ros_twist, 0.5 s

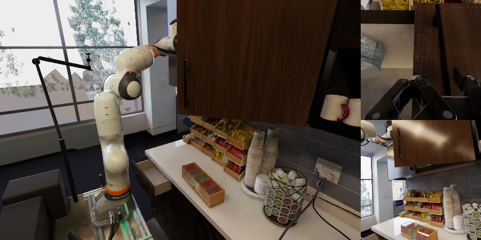R 655 163 812, 70 5 -71, -7 100 1, 49. Camera -129 -869 929, 46 81 -36, 87 -50 0

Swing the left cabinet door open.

twist: {linear: {x: 0.006, y: 0.000, z: -0.002}, angular: {x: 0.00, y: 0.00, z: 0.00}}
gripper: {position: 0.048}
